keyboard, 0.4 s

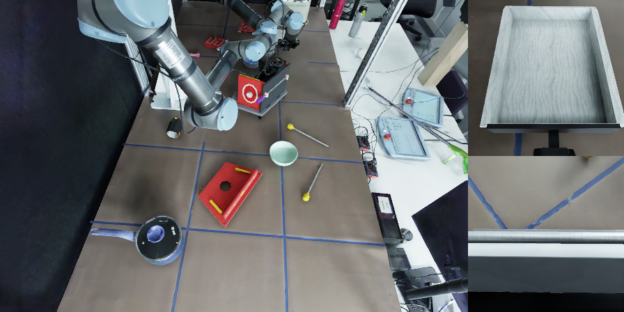R 169 893 1090, 4 100 -1, -65 2 -76, 26. L 357 951 1526, 5 86 50, 100 0 -9, 27. Camera 1024, 1 82 57, 100 -1 0

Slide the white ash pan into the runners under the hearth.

R> z15 L> a1 r2 s1 e3 x27
